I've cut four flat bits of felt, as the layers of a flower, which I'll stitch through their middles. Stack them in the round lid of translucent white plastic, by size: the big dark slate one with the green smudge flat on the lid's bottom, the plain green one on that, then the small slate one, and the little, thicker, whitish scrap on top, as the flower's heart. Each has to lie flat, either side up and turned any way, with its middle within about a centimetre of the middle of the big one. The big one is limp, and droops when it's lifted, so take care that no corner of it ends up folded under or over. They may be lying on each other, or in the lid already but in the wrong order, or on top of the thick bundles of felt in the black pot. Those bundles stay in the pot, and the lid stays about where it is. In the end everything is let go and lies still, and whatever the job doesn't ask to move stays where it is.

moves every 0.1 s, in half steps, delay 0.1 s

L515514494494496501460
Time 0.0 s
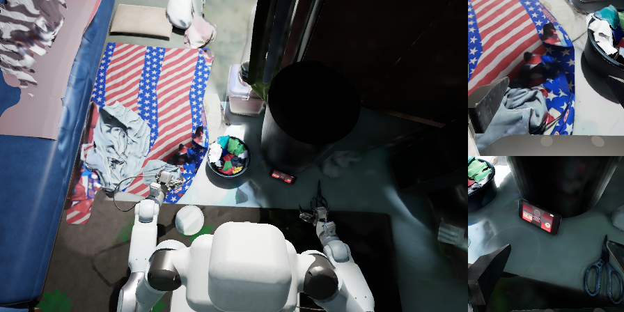C572 R595838306482560578597500523102e616741172 L428839342522560577596502472102e416776198

L531528490487494500460
L572542482477490499460
L592550478470486500478
L623544475471486497490
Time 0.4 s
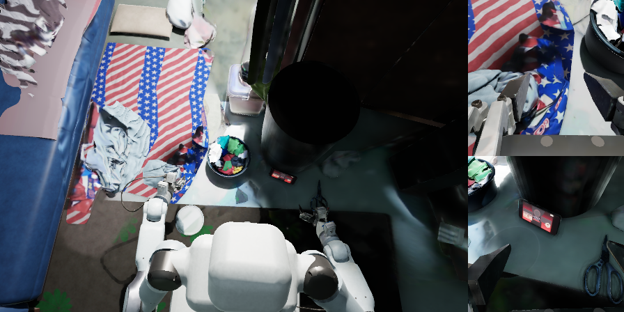C572 R595838306482560578597500523102e616741172 L435847338515570569598500479057e418778200

L625536476472486499500e395480583
L630544462468490504500e379478626
L638552453462488505500e441506636
L644554450461488503500e507536628
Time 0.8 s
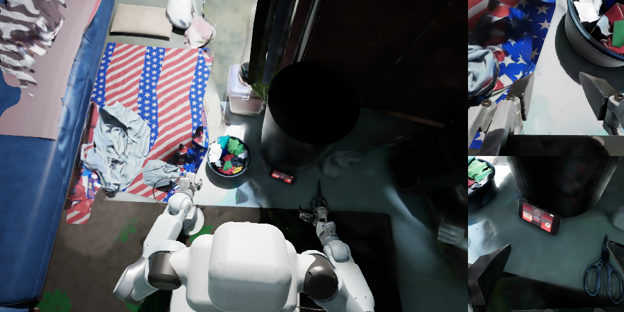C572 R595838306482560578597500523102e616741172 L457855333508583556600495493051e411780214

L643550458462488502500e559554609
L632542468469488501500
L622542473469486501500
L621546467468486499500e615542563
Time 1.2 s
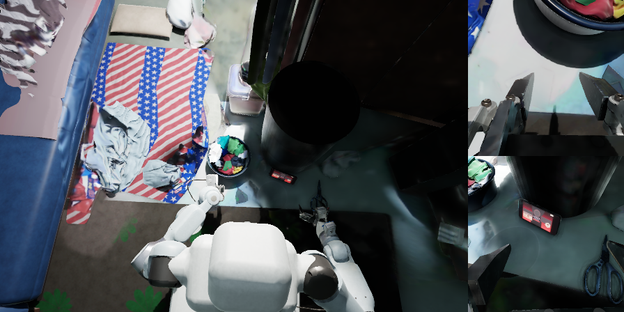C572 R595838306482560578597500523102e616741172 L484864324502595532600496505051e422789233

L616544472469486501500e612528565
L601548473471486502500
L590550477474488503500
L565558477479490502500e553500556
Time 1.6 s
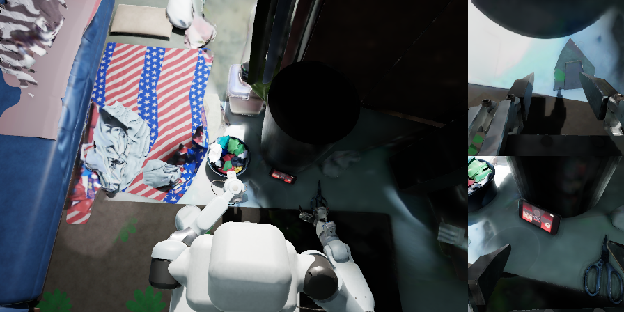C572 R595838306482560578597500523102e616741172 L507872318500599511599498516051e444795244

L554560482485492501500e527494558
L526550493493496504500
L521536493495498503500
L509518495e499496523
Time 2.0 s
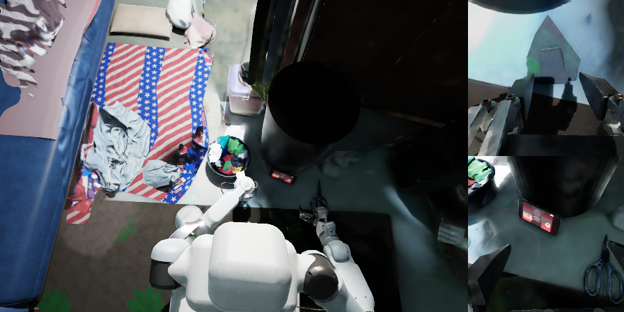C572 R595838306482560578597500523102e616741172 L517882315499600502598500521051e452794253

L502506499e490496519
L496500505
hold
hold
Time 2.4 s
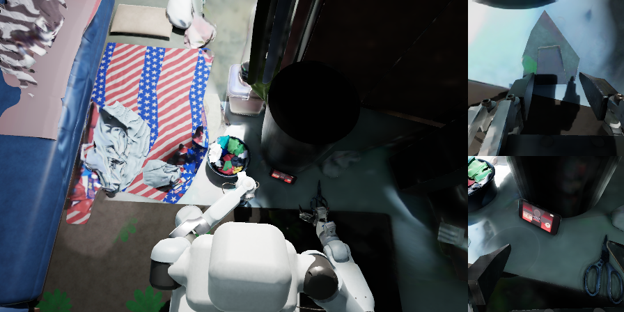C572 R595838306482560578597500523102e616741172 L518884315498600501598501521051e452794256

hold
L496506500
L494510501499498498500
L489512501e473492526
L489512501500496500500e468490533
L486512508502496504500
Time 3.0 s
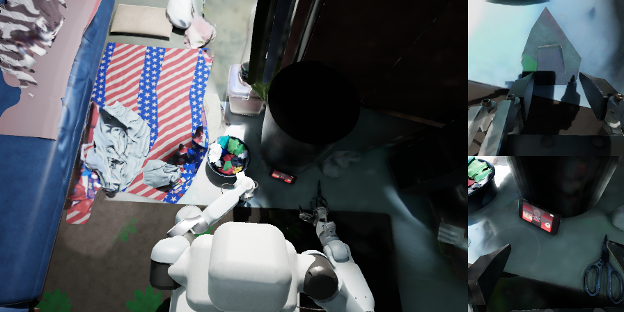C572 R595838306482560578597500523102e616741172 L517885315500600501597500523051e449793258

L494510501
L495512498e478490527
L496514500499498498500e473486535
L488510507
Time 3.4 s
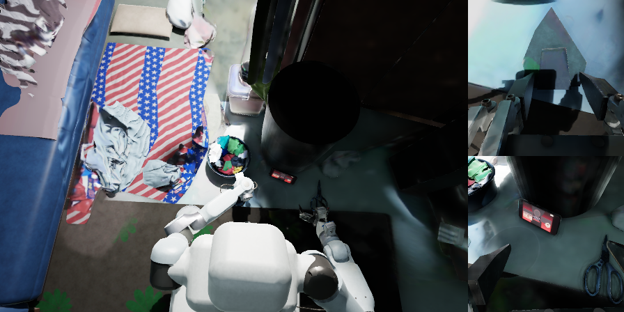C572 R595838306482560578597500523102e616741172 L517888315500600500597500526051e446792262

L493506504
hold
L499504498e484490525
Le482488530
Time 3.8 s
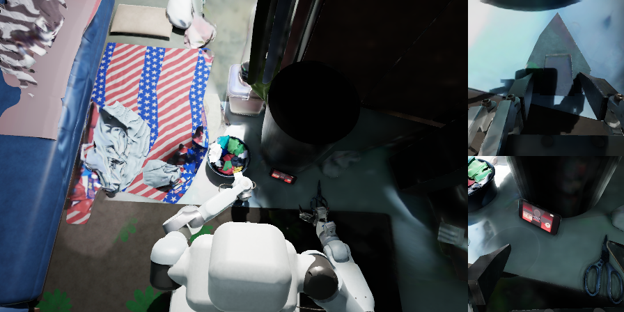C572 R595838306482560578597500523102e616741172 L516889315500600500597500526051e444791264

L493504504
L498504501
L497504499
L498504501e490490519
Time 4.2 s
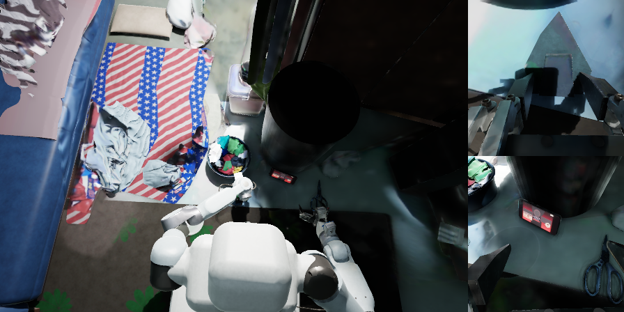C572 R595838306482560578597500523102e616741172 L516890315499600501597500526051e442789268

L500504500e490488524
L500500500
hold
hold
